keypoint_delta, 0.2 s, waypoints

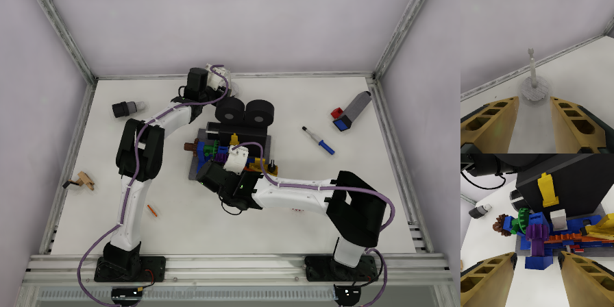R -35 844 429, -16 65 74, 92 37 -13, 58. L -50 865 768, 45 49 75, 85 3 -53, 44. Camera 966, -2 87 49, 100 2 0

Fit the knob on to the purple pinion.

R500500501496501500505503499 L500509504496501502503502496
